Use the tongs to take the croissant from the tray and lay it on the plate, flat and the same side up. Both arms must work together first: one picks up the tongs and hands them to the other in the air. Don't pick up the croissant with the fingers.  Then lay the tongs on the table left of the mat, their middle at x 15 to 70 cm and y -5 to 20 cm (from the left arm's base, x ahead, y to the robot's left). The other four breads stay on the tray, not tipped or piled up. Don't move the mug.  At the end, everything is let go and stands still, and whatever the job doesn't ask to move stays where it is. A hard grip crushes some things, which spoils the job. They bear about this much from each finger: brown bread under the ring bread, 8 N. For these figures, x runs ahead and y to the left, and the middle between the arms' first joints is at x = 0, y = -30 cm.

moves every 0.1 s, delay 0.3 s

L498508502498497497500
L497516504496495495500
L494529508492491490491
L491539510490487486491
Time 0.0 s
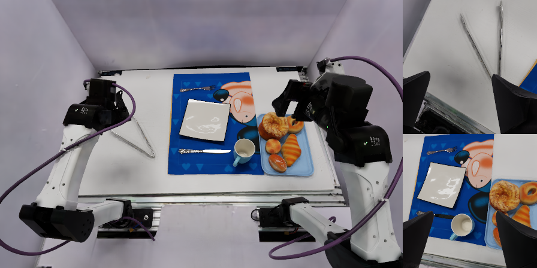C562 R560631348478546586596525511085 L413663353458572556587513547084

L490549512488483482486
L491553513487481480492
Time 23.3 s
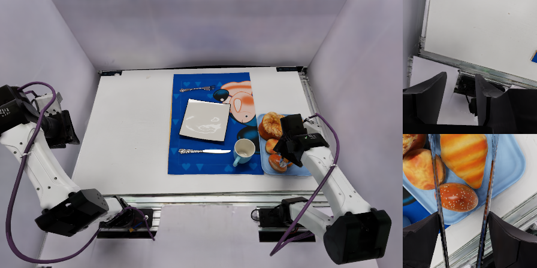C562 R581698333534587537577497436062 L390656328489591540596500526039

hold
hold
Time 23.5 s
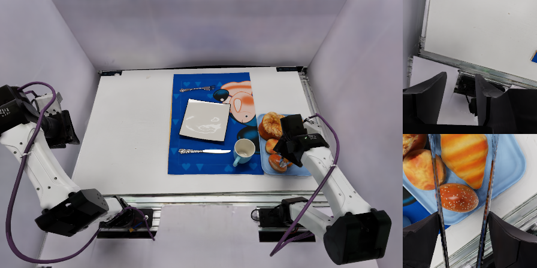C562 R581699333534586537577497436062 L390656328489591540596500526039

R500500500499500500482
R500500500499500500482
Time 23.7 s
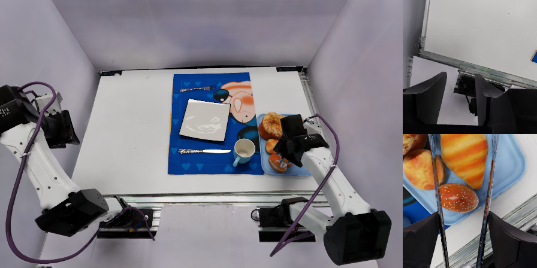C562 R581699333534586537577497436062 L390656328489591540596500526039

R500500500499500500486
R500500500499500500492
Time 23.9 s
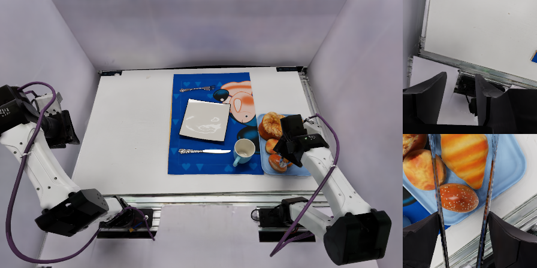C562 R581699333534586537577497436060 L390656328489591540596500526039

R500500500499500500493
R500500500499500500493
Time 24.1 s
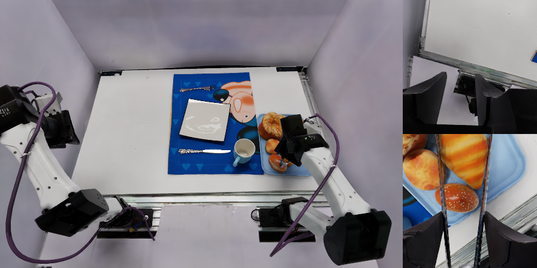C562 R581699333534586537577498436052 L390656328489591540596500526039

R500488498
R499476497
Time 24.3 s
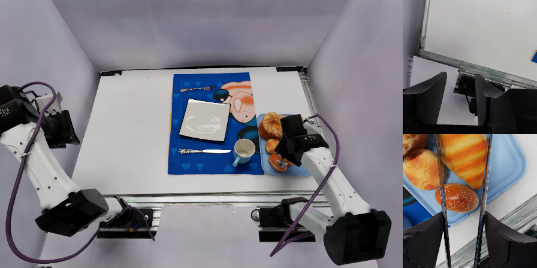C562 R581699333534586537577497436052 L390656328489591540596500526039

R498459494501500499490
R498448492502500498490
R497435485503501496490
R497426479503502494490
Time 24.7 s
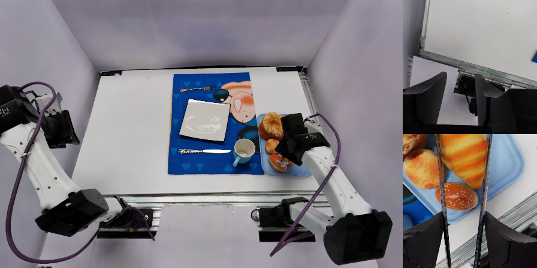C562 R581696333534587537577498436052 L390656328489591540596500526039

R488427484503497493490
R482434489502493492490
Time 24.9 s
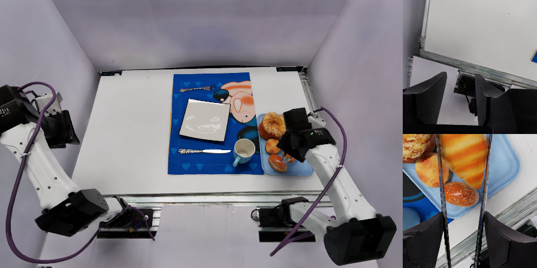C562 R580687333533586539577500436052 L390656328489591540596500526039

R467462503498484492490
R457483516496478492490
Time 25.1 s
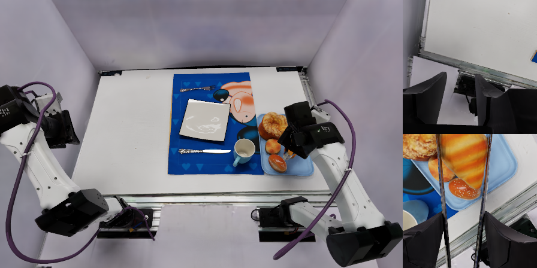C562 R577675333532584544579502438052 L390656328489591540596500526039

R450498527496474493490
R445499534498470495490
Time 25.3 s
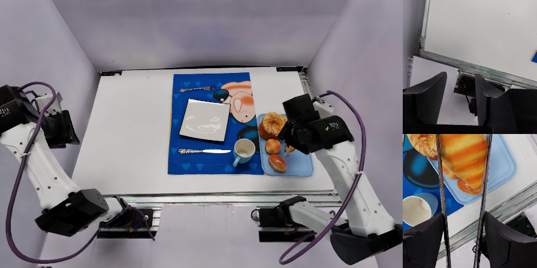C562 R572664333530582549583503444052 L390656328489591540596500526039

R440496541502467498490
R433493544503465501490
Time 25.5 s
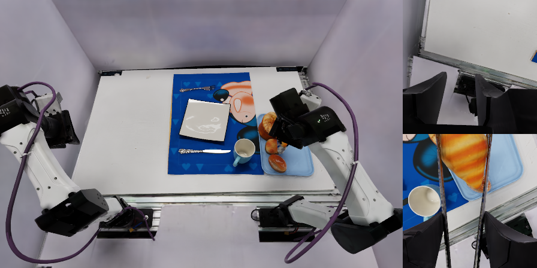C562 R564663336526583550589499455052 L390656328489591540596500526039

R430492546504463502490
R427492546503462503490
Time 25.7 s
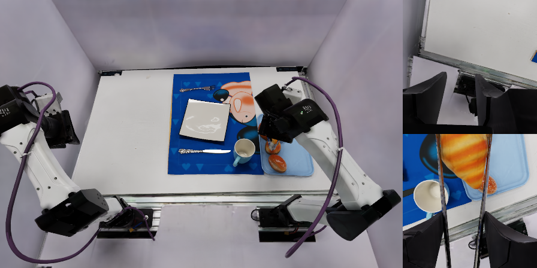C562 R556664340522584550594494468052 L390656328489591540596500526039

R426495546503461503490
R425496544503461503490
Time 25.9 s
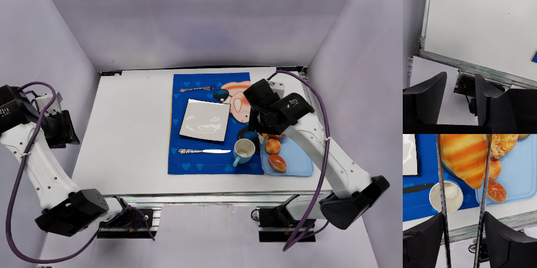C562 R547665346514584552598494484052 L390656328489591540596500526039

R432506540502464503490
R439514535502468503490
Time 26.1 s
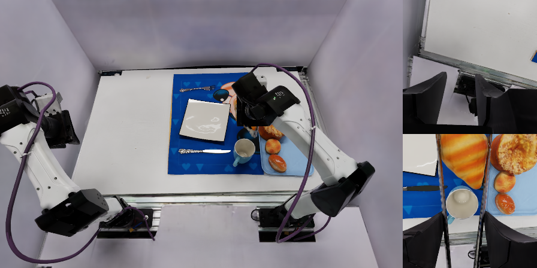C562 R537665353504585553600494501052 L390656328489591540596500526039

R454526527501475503490
R463532522501480503490
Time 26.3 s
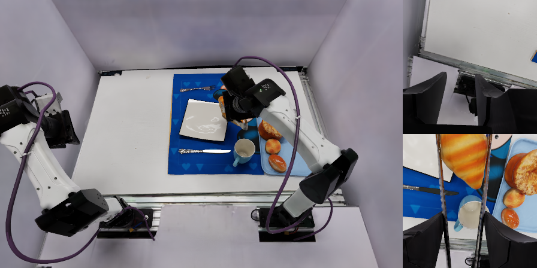C562 R526666360495585552598495518052 L390656328489591540596500526039

R472537518502486503490
R479544514501490503490
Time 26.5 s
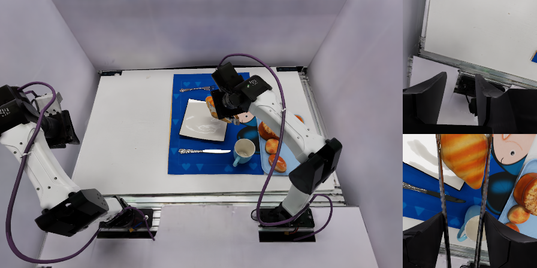C562 R519671365488587549595495532052 L390656328489591540596500526039

R483542512501494502490
R485536512502495503490
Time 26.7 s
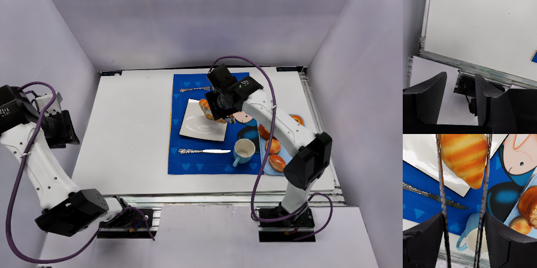C562 R515677368484587546592496539052 L390656328489591540596500526039

R487521512503497504490
R489512510504497504490
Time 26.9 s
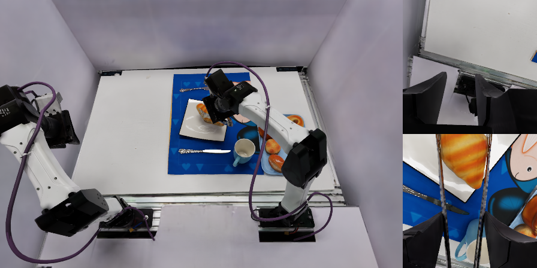C562 R513685368483588544590496543052 L390656328489591540596500526039

R490505508504498504490
R491504506504498504490
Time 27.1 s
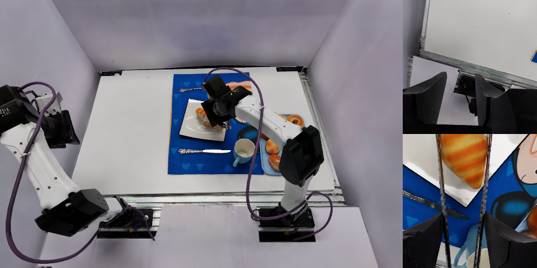C562 R513691369483589542590496544052 L390656328489591540596500526039

R493505504503498503490
R494505503502498503490
